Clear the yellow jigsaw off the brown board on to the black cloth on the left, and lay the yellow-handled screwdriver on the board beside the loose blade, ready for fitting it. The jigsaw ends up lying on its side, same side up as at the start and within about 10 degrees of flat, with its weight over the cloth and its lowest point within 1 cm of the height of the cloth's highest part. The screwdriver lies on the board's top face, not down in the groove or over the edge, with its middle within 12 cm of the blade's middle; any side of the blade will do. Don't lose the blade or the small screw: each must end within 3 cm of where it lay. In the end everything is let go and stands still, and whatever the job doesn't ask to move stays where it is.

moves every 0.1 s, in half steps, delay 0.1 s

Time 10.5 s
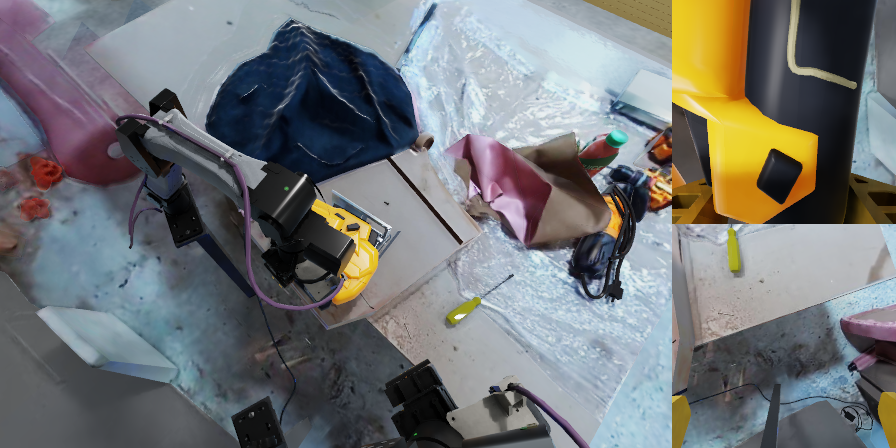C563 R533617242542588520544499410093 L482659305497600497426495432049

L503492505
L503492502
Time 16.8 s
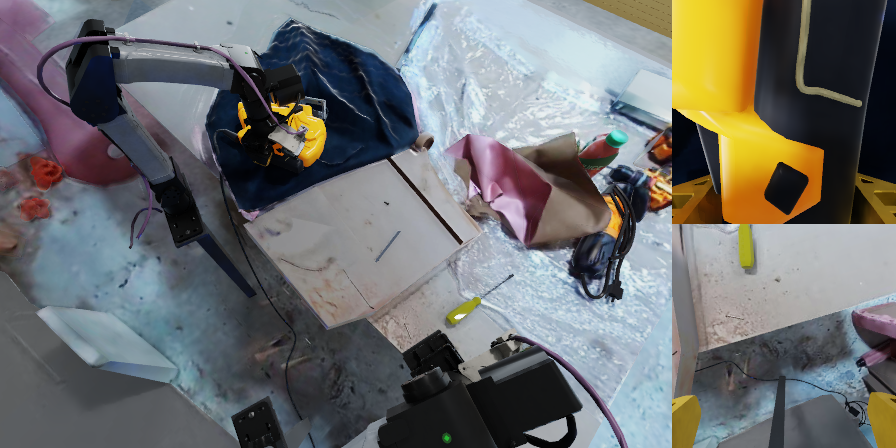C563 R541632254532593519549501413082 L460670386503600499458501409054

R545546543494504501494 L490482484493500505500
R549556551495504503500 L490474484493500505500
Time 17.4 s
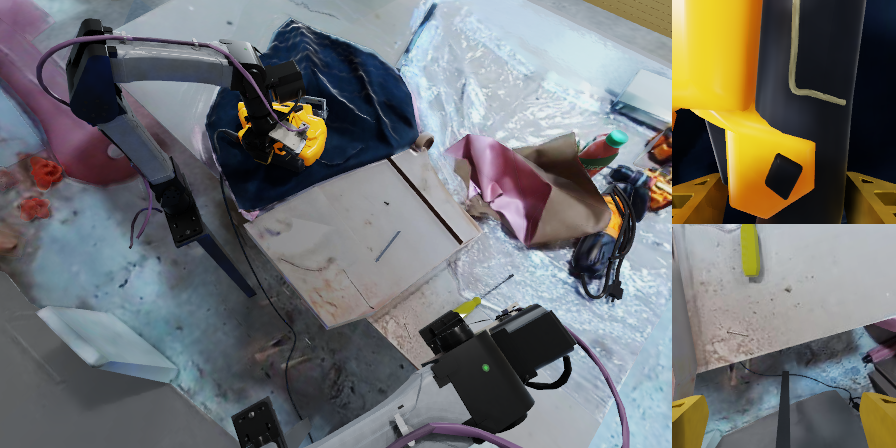C563 R548643263526595516549501413074 L461668386504600500458501409054

R545536546 L477454484493498509500
R547532544497502498494 L469450481494500508500
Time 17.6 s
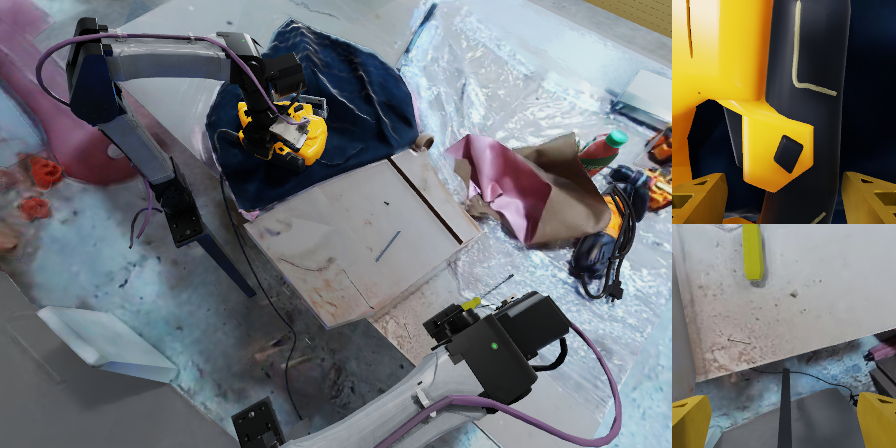C563 R551650268522596514550501413071 L464663387507600502458505409054

R550530547497502498494 L452452467489500511500
R555542556497502500500 L440446460487500513500
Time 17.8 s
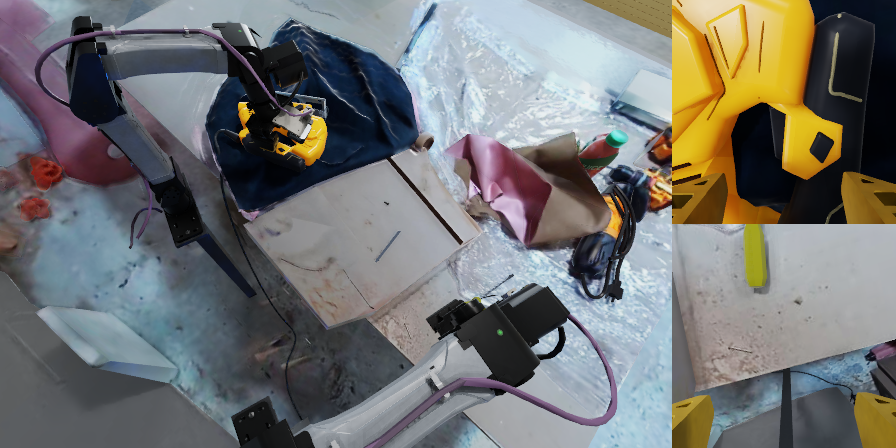C563 R553653270521597513550501413067 L466659389512599505458510410054

R543538546 L435456456485500516500
R539542544495502503493 L427462453483500515506
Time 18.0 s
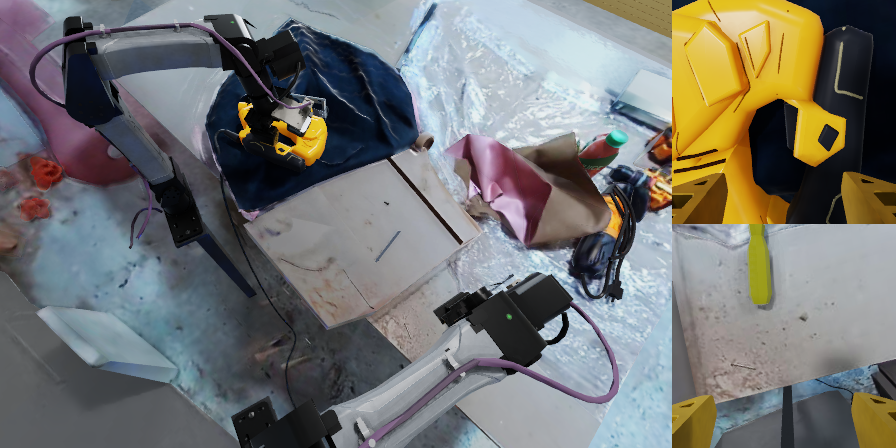C563 R557657275520597513550501414066 L467653390516598508459514410054

R541540548496502502493 L422468451484500513506
R546544554495500503500 L420464450487500510500
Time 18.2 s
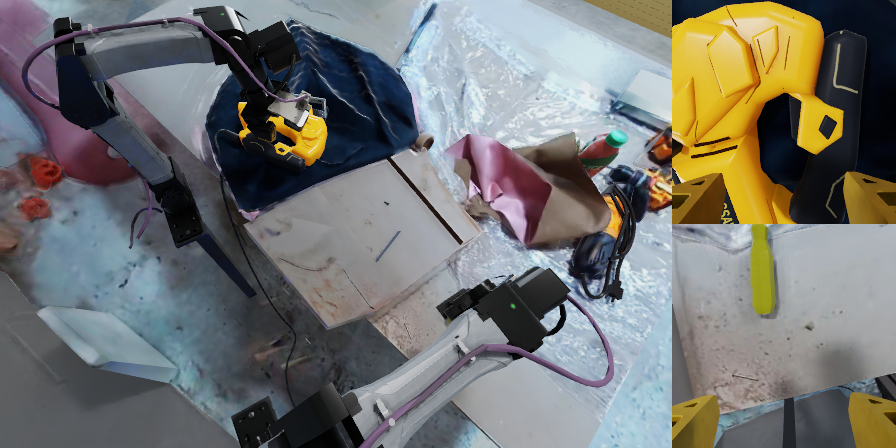C563 R560660278519598512551501414061 L467650390519598509459516410057

R532544540493500505500 L426470452487500510500
R524540534493502505494 L429482454486500512512
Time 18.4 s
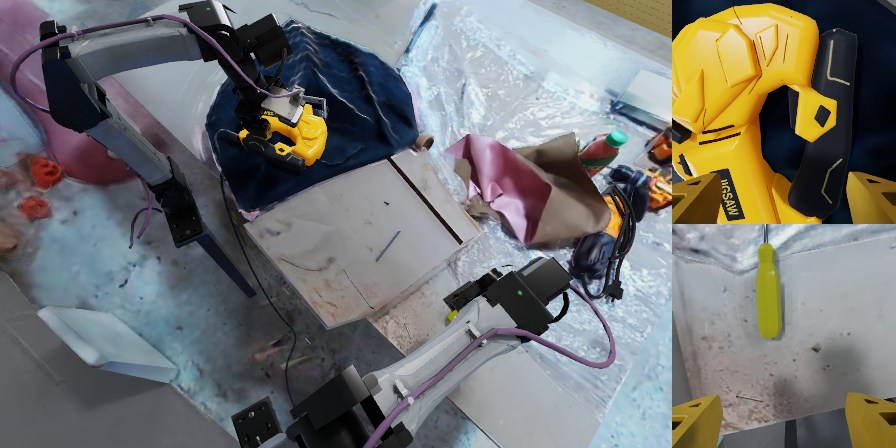C563 R564664282518598512551501414060 L465645389523597511460520410059

R519532528493502505494 L433498455483502515512
R517528526493502505500 L435506456482502516507
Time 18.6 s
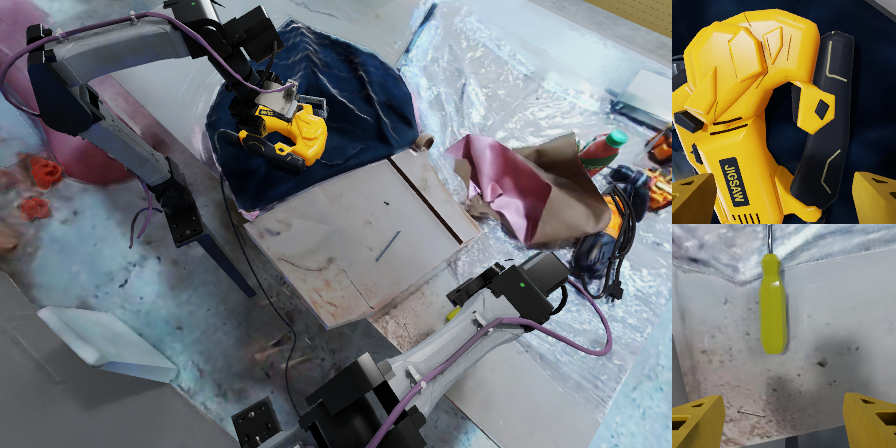C563 R566667285517598512551501414055 L464642389527596513461523411068

R511530521492502507500 L437510458482502516500
R504530514491502508500 L438516456482502519500
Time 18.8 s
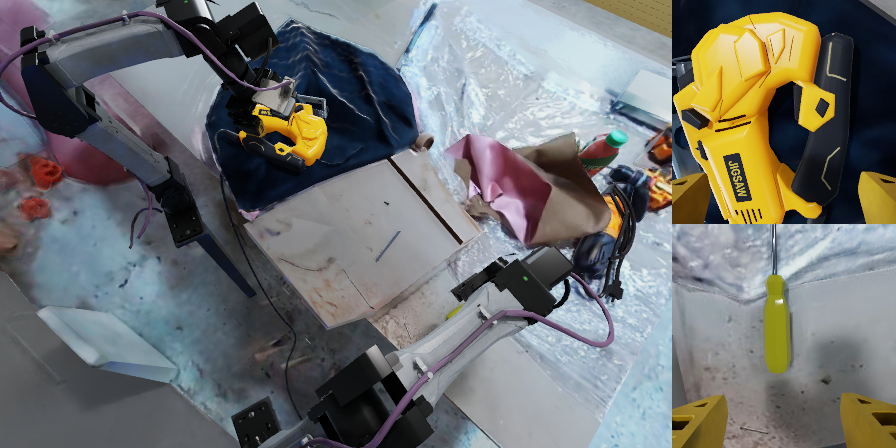C563 R569668287518598512552502414054 L463641388529595513461524411071

R498526509491502508500 L438520456481502521500
R495522506491502508500 L438526456480502522500
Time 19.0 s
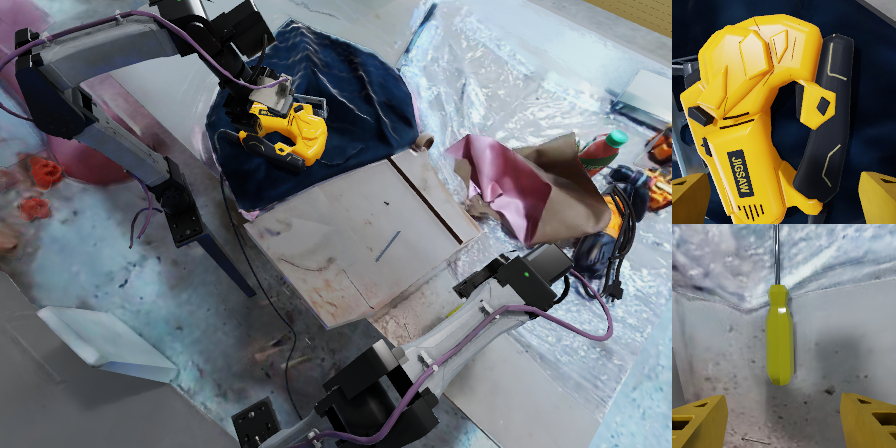C563 R571670289517598512552502414054 L463639388531594514462526411071

R493520505491502508500 L439526457480502522500
R495520506491502508500 L439528457480502522500
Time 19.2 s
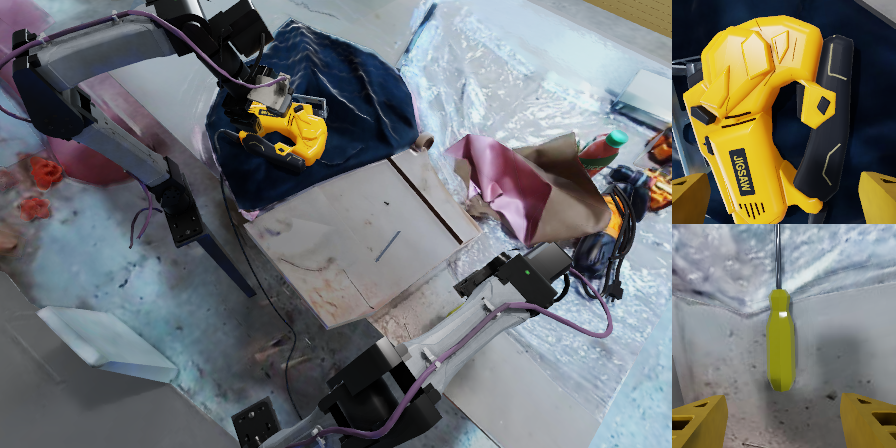C563 R571671290517598512552502414054 L463638388532594515462527411071

R495524506491500508500 L439528457480502522500
R492522501491500508500 L439530457480502522500
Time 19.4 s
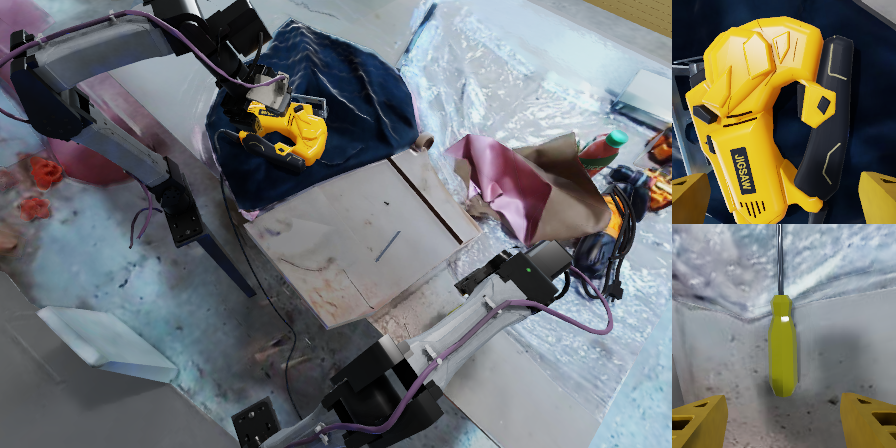C563 R572672291516598512552502414054 L462638388533593515463527411071

R488518499491502508500 L439534457479502524500
R487514497491502508500 L442536457479502524500
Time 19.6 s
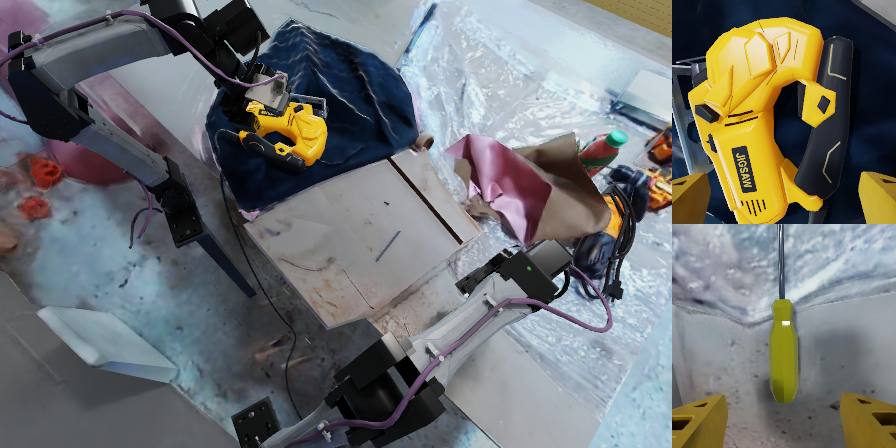C563 R572673292516598512552502414054 L462637388533593515463528411071

R487510497492502507500 L444536458479502524500
R487512497492502507500 L445536460479502524500
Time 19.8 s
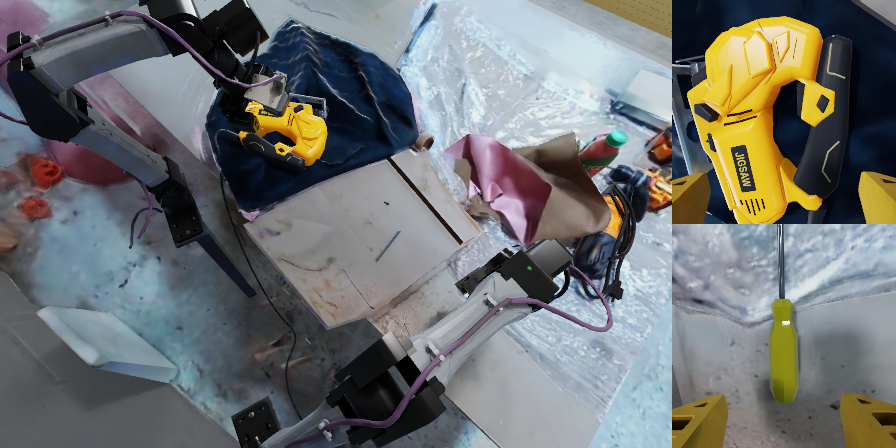C563 R573673292516598512552502414054 L462637388533593515463528411071

R485514496492500507500 L445534460479502524500
R488512496492500507500 L448530462480502522500
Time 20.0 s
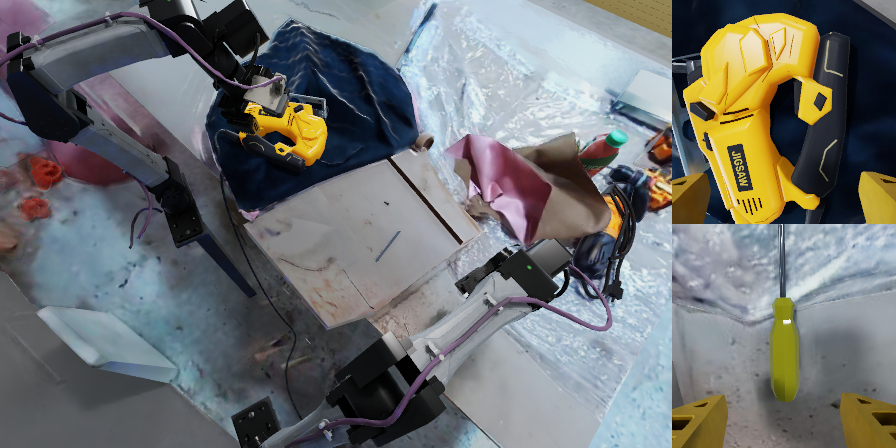C563 R572673292515598511551502414054 L461638387532594515462527411071

R494508495495500503500 L456522465481502521500
R497502495 L464516472485502516500
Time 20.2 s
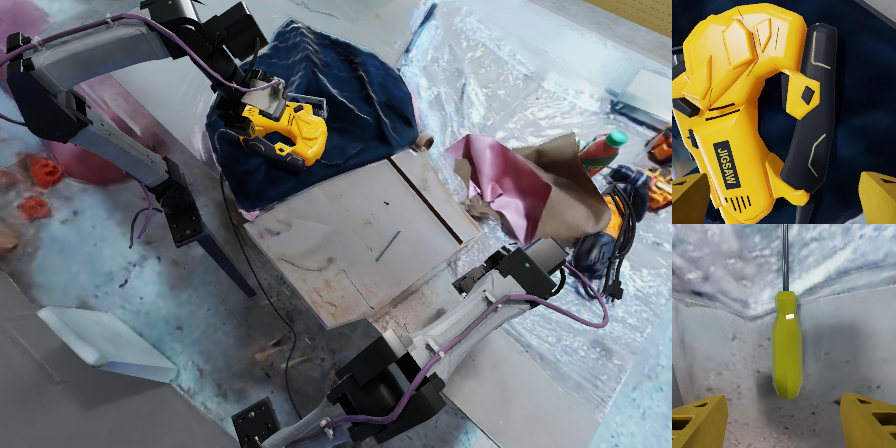C563 R571674292513599509552501414054 L459640386529595512461523411071

R501498496 L472512481490502513500
R500498497 L480508487493500509500
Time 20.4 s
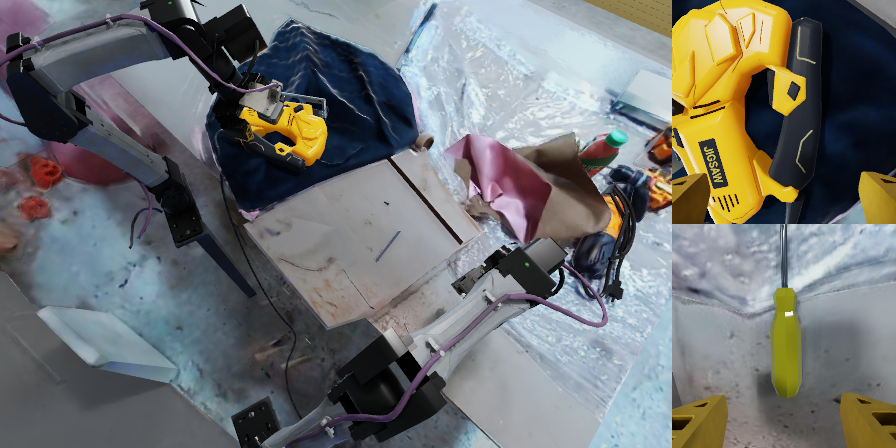C563 R571675292513599508552501414054 L457641384527596509460520410071

L486506492497500508500
L492502497
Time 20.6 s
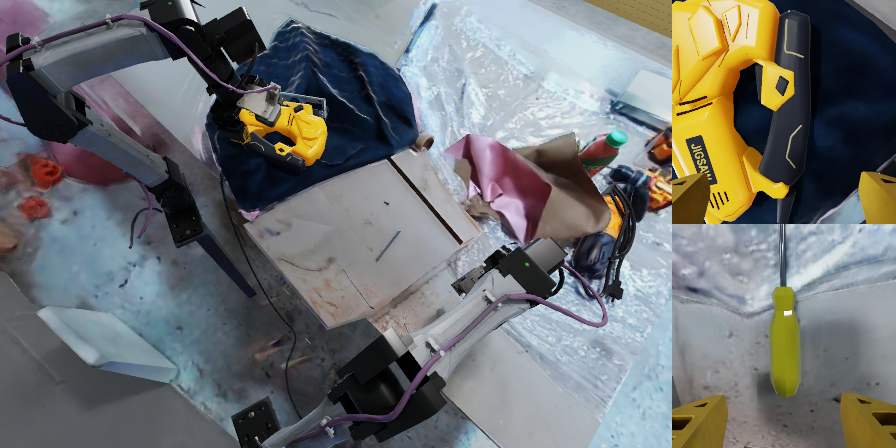C563 R571675291513599508552500414054 L456641383525597507460517410071

hold
hold
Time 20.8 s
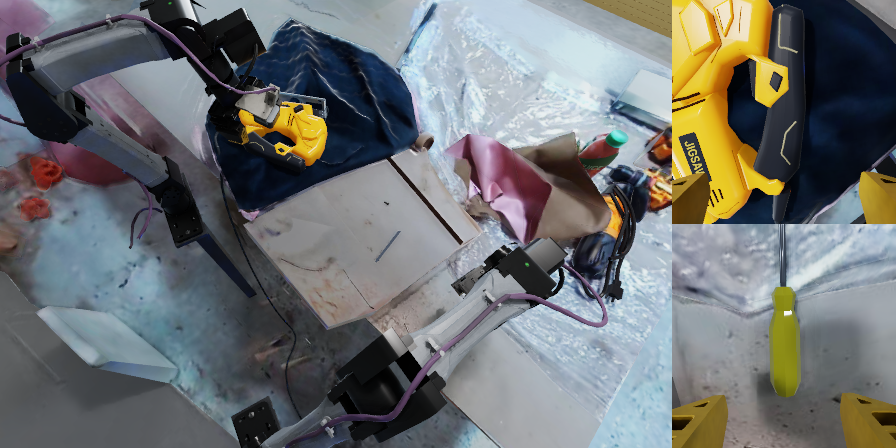C563 R571675291513599508552500414054 L455641383524597506459516410071

L503498502
L503498502
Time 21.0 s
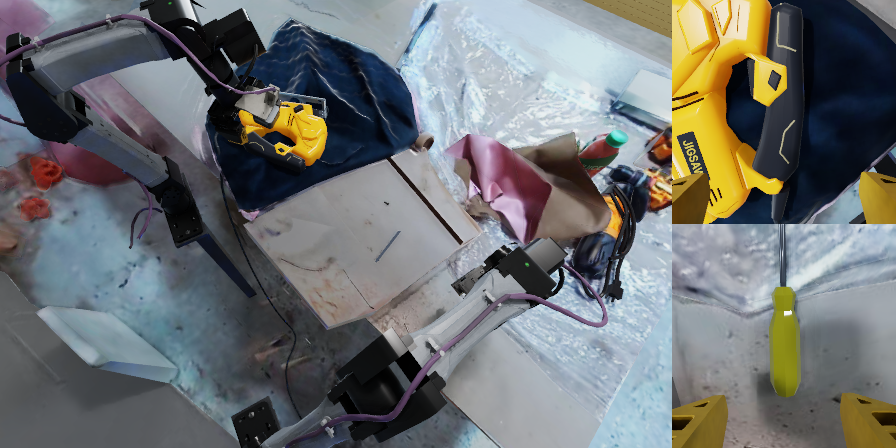C563 R571675291513599508552500414054 L455642383523597506459515410071

L503498502
L503498502
L503498502
L503500502
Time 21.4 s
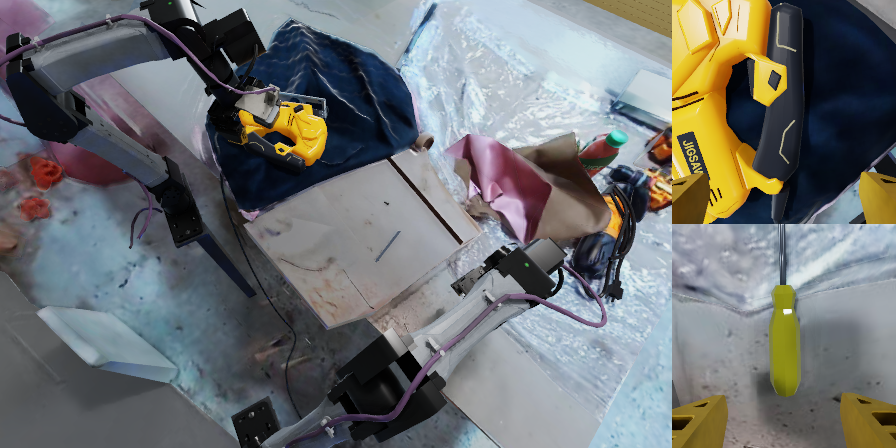C563 R571675291512599508552500414054 L455642383523597506459515410071

R503496502 L503500502
R503494502 L503500502
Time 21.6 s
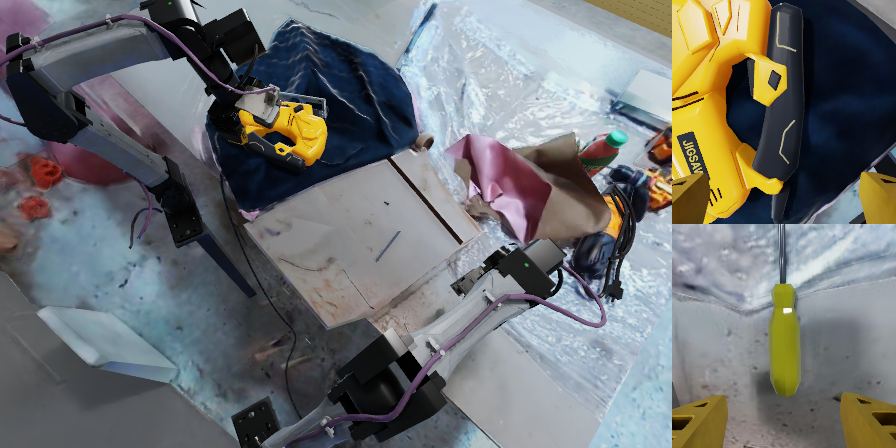C563 R570675291512599507552500414054 L455642383523597506459515410071

R503494502 L503498502
R502496501 L503500502
R502496501 L502498504
R508524506 L502498504
R513550510
R516560512500498500500
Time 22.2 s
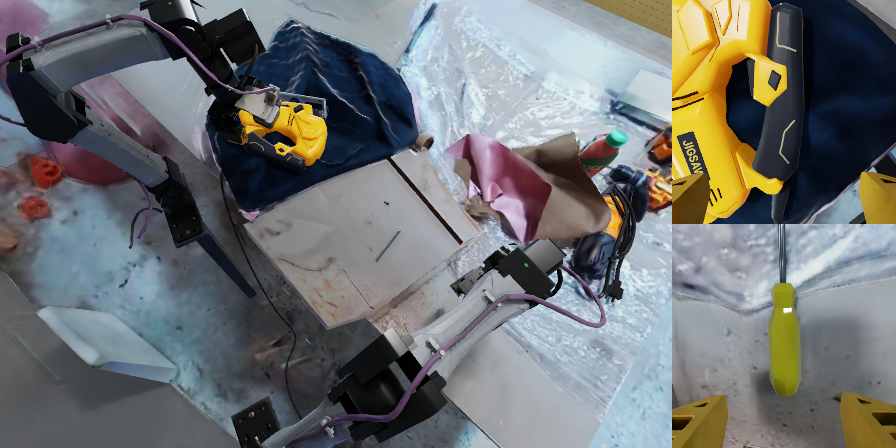C563 R570676291512599507552500414054 L455642383523597506459515410071

R517568514
R516574512
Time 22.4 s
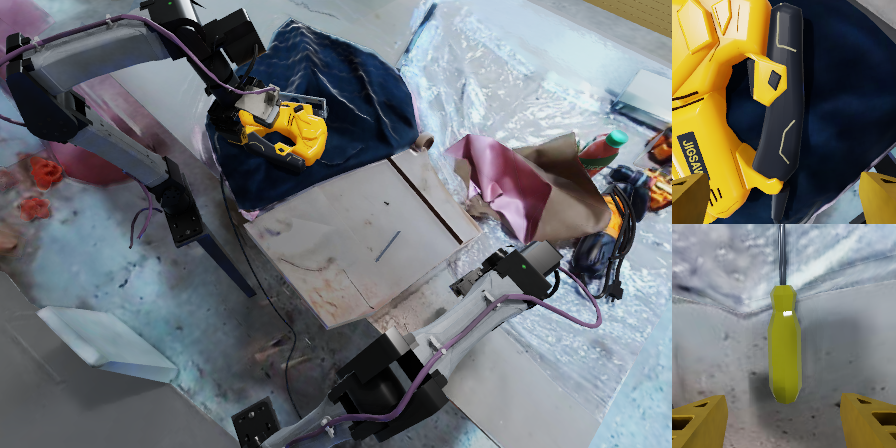C563 R571678291512599508552500414054 L455642383523597506459515410071

R511578509
R509572507
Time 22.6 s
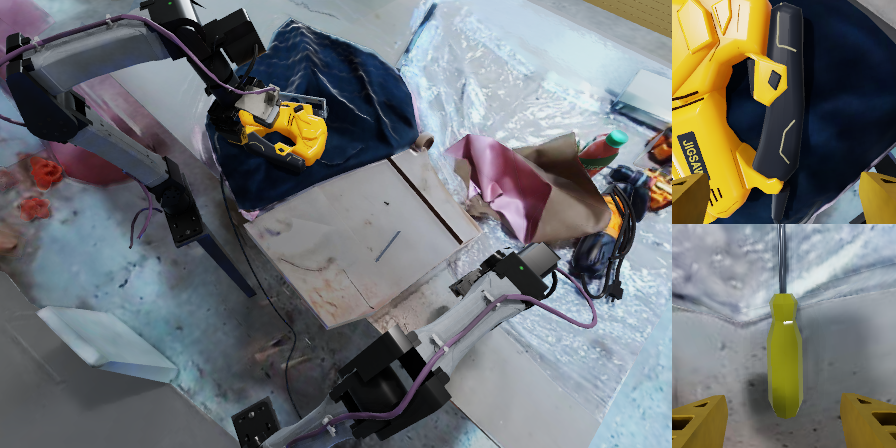C563 R571681292512599508552500414054 L455642383523597506459515410071

R509556507
R511550509500498500490
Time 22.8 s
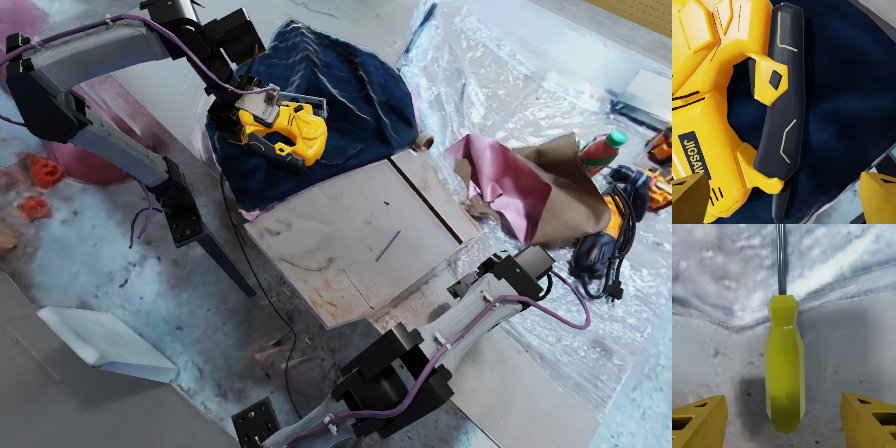C563 R572684292512599508552500414054 L455641383523597507459516410071

R509550507500498500490
R506554505499498502494
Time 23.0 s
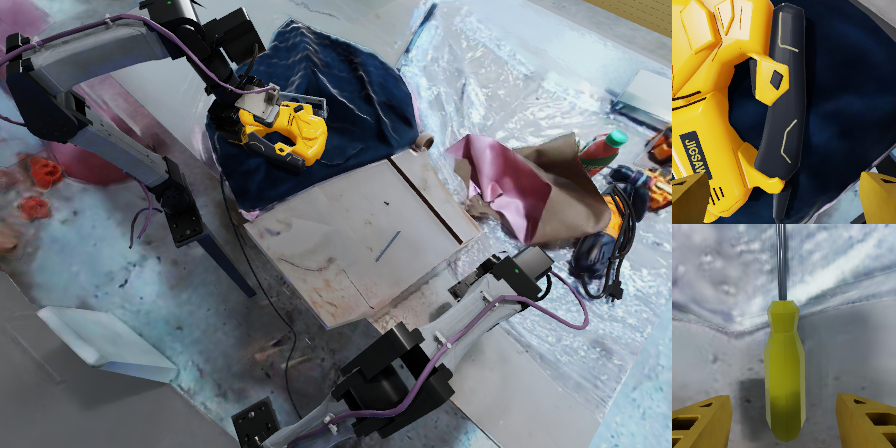C563 R572685292513599508552500414047 L455641383523597507459516410071

R505558504
R505556504
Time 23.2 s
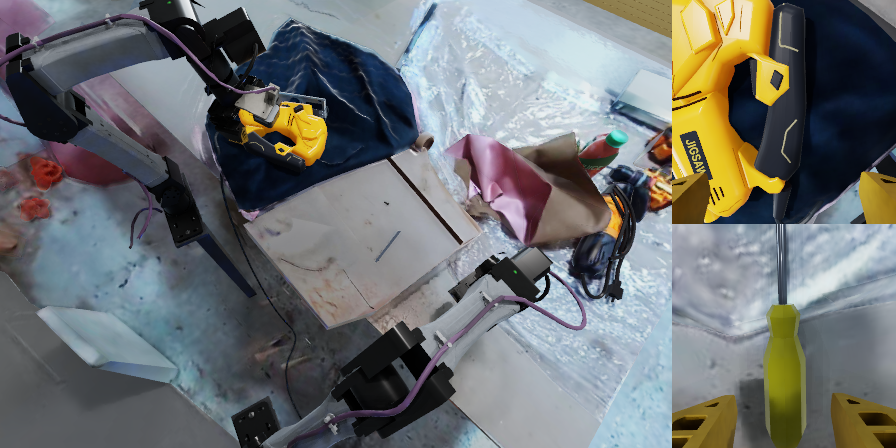C563 R572687292513599508552500414044 L455641383523597507459516410071

R506554505
R505548504
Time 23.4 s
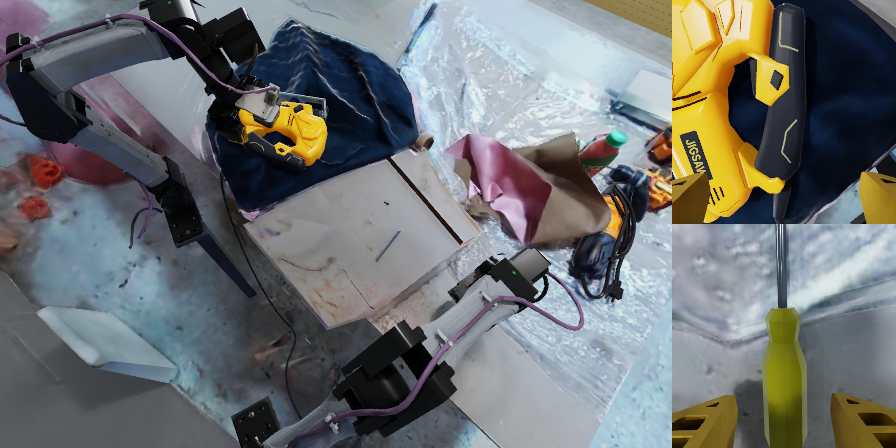C563 R573688293513599508552500414044 L455641383523597507459516410071

R502544504
R502540504
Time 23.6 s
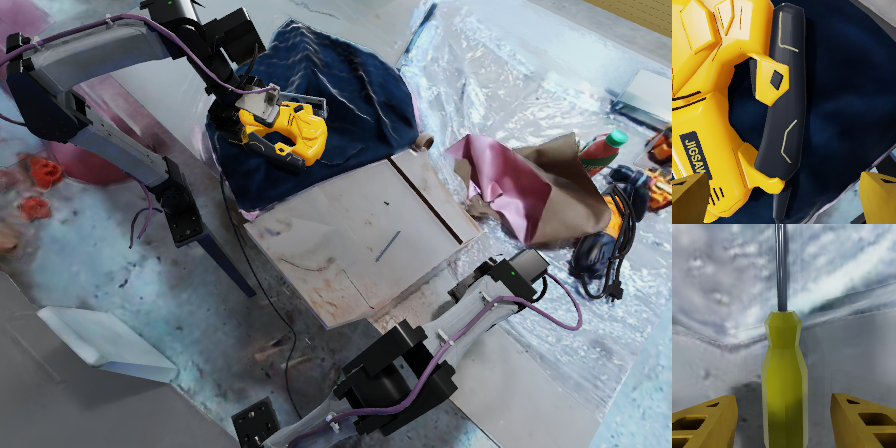C563 R573689293513599508552500414044 L455641383523597507459516410071

R500538503
R500536503
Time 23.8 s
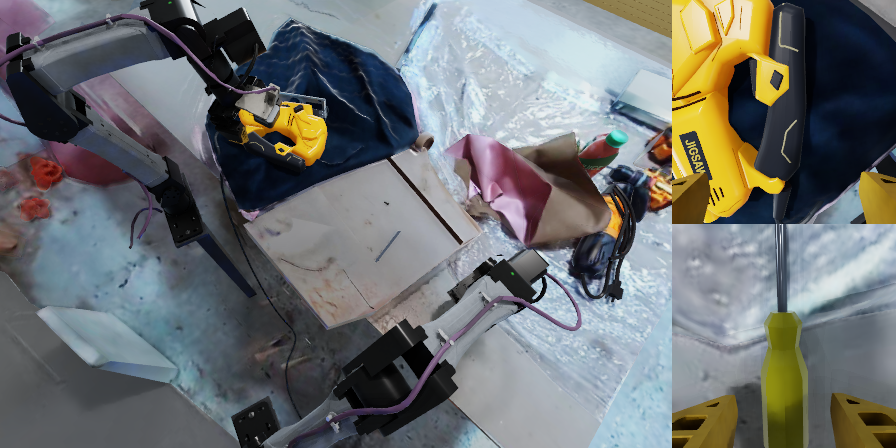C563 R573689293513599508552500414044 L455641383523597507459516410071

R500536503
R499532502
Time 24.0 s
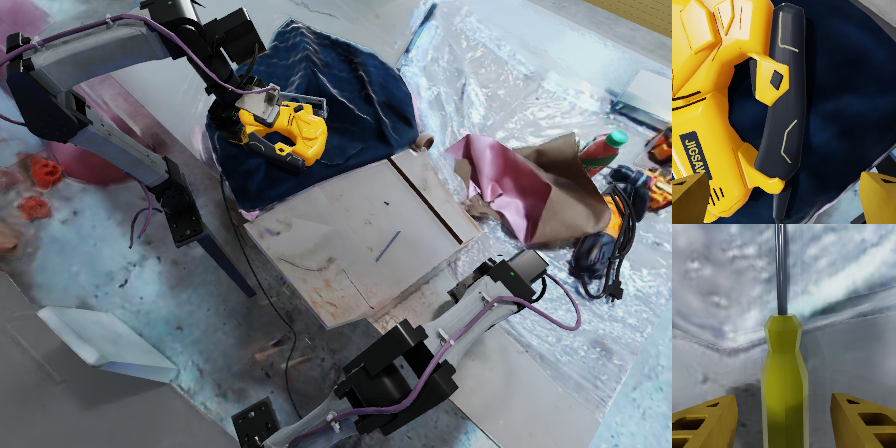C563 R573691293513599508552500414044 L455641383523597507459516410071

R500522500
R502508501
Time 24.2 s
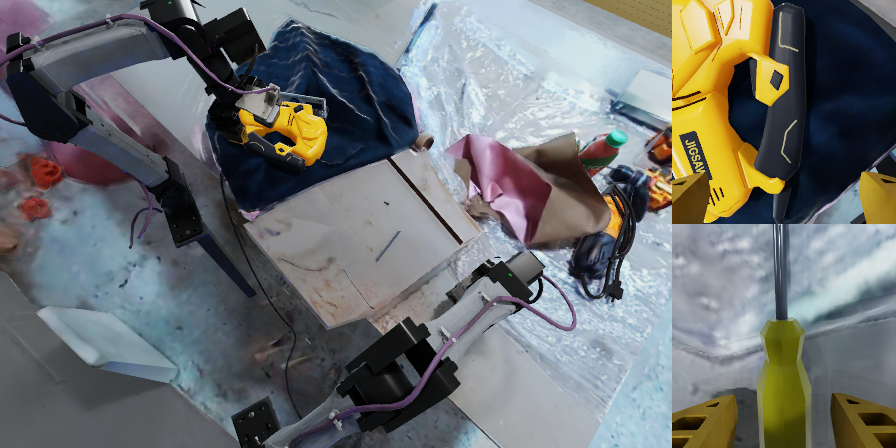C563 R573693293512599508552500414044 L455641383523597507459516410071

hold
R500496503
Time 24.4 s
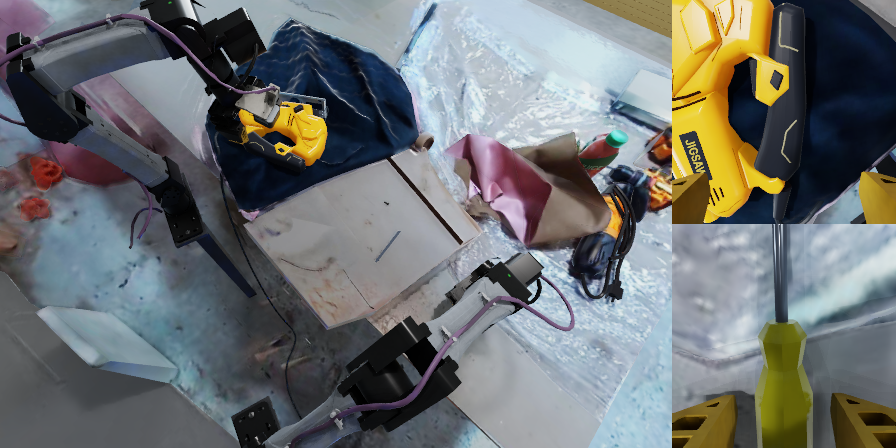C563 R573694293512599507552500414044 L455641383523597507459516410071

hold
hold
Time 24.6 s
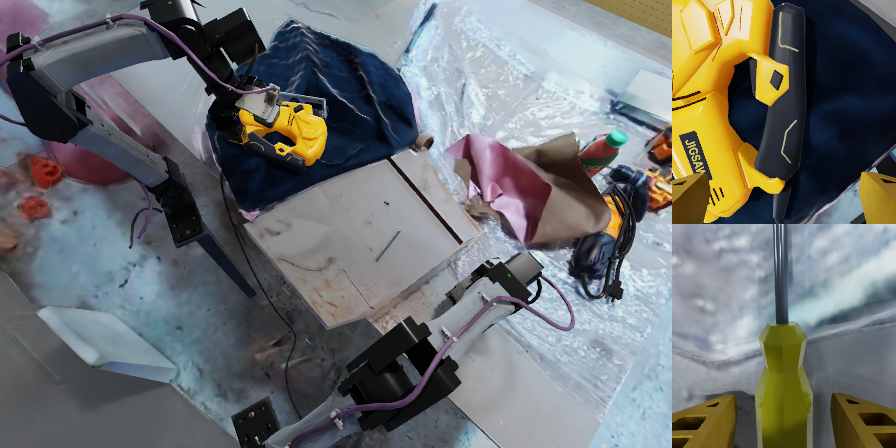C563 R573694293512599507552500415044 L455641383523597507459516410071

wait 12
R501498498500500500473
R501498498500500500473
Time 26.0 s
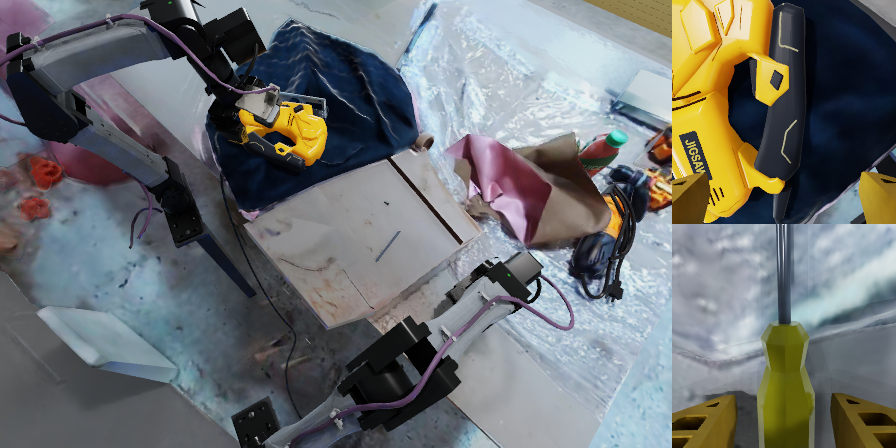C563 R573694293512599507552500415038 L455641383523597507459516410071

R500498500500500500486
R500498500500500500491
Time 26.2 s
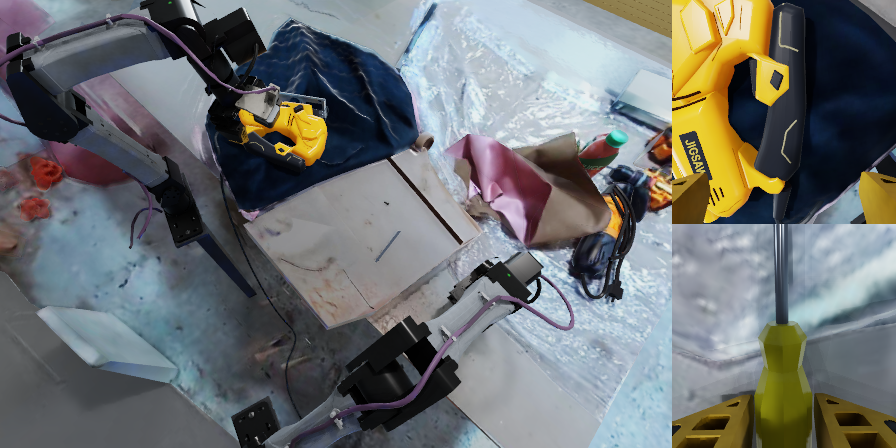C563 R573694293512599507552500415027 L455641383523597507459516410071

R500498500500500500491
R500498500500500500491
R500480500
R500460500
R497434498
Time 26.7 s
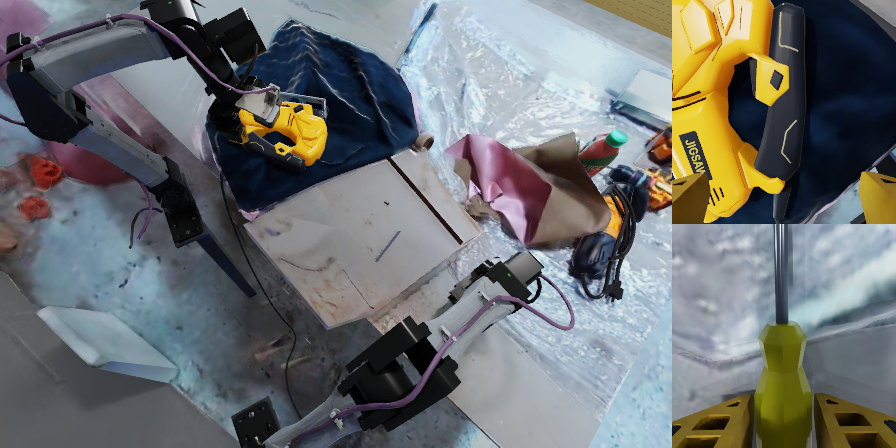C563 R573694293512599508552500415026 L455641383523597507459516410071

R489416491
R478400485
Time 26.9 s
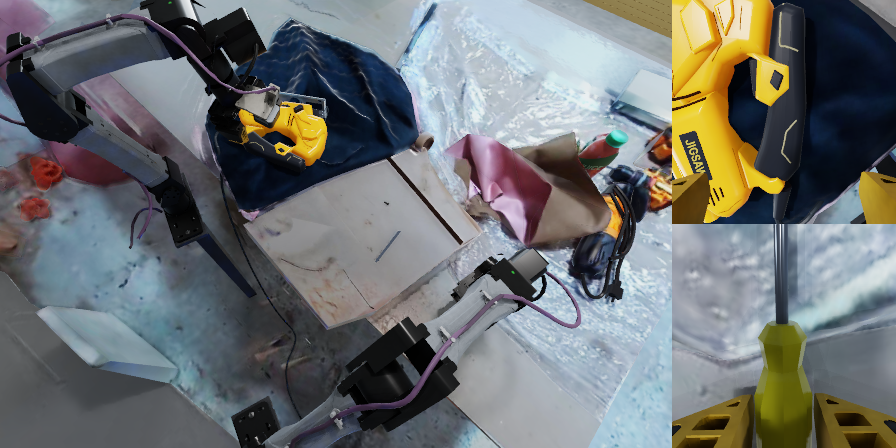C563 R574690294513599508552500415027 L455641383523597507459516410071

R474382482
R474366482
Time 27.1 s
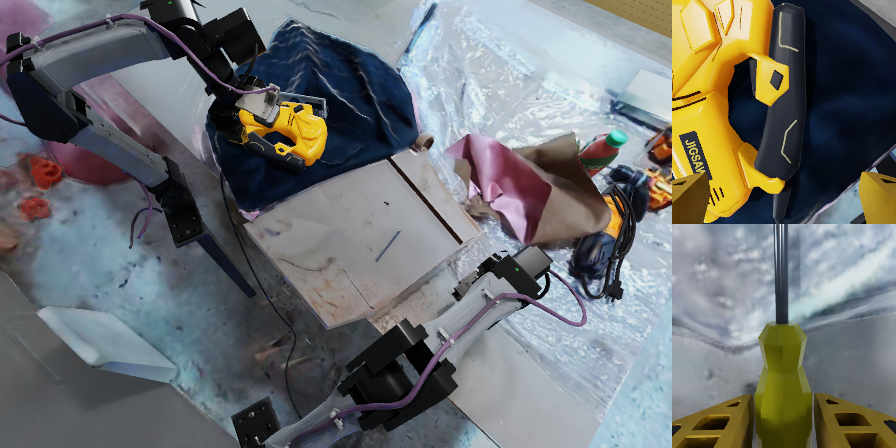C563 R573687293511599507552500415027 L455641383523597507459516410071

R471356482
R474390485
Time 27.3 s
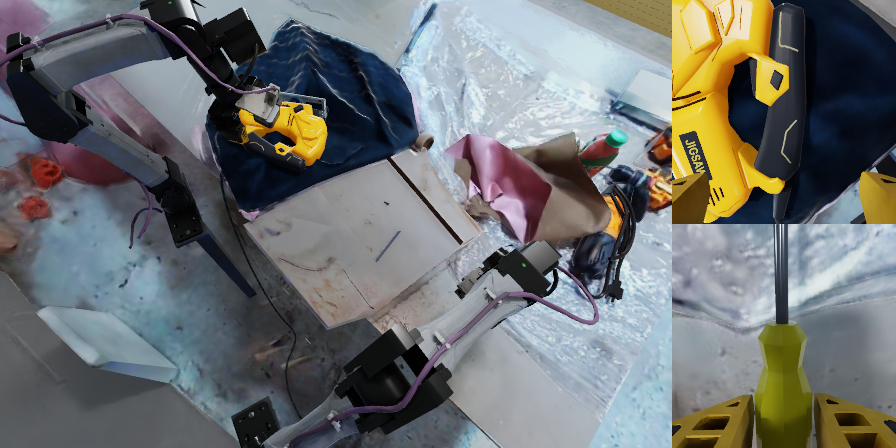C563 R572679293512599507552500415026 L455641383523597507459516410071

R475430483
R477462484
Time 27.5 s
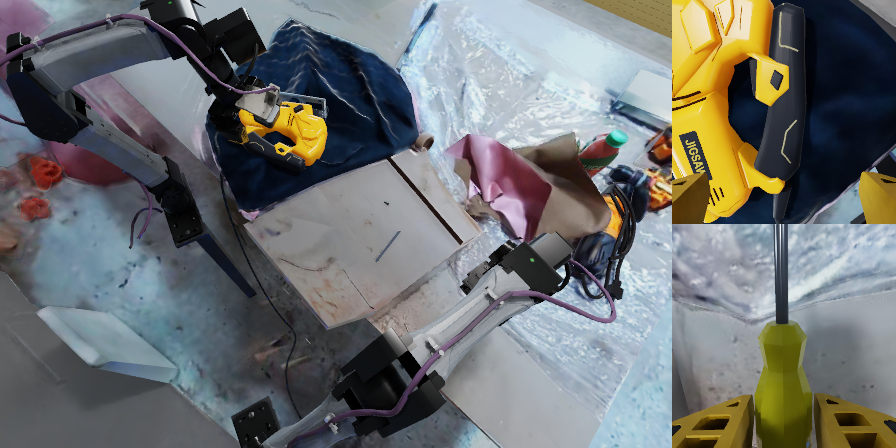C563 R572671292513599508552500415026 L455641383523597507459516410071

R481474488
R488472493
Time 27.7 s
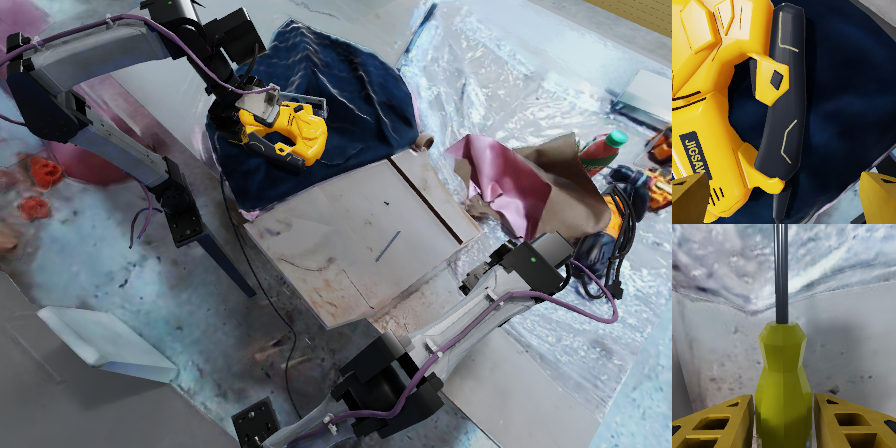C563 R571671292512599508552500415026 L455641383523597507459516410071

R489472494
R492472497
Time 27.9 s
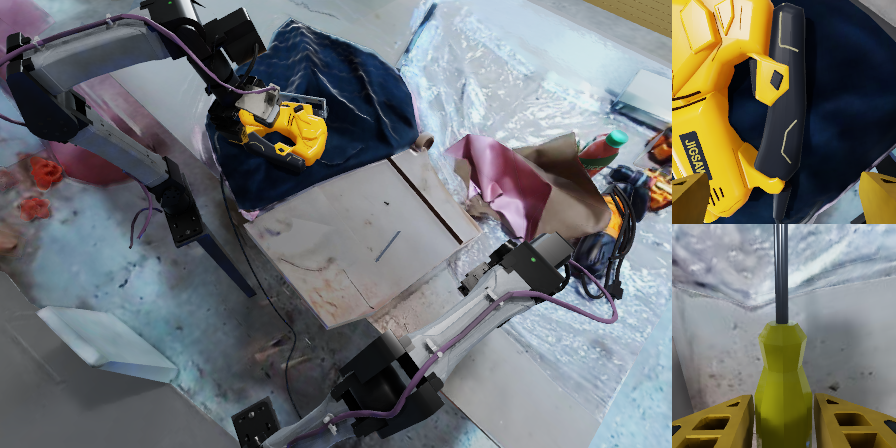C563 R570671291511599507552500415026 L455641383523597507459516410071

R496474499
R498480499
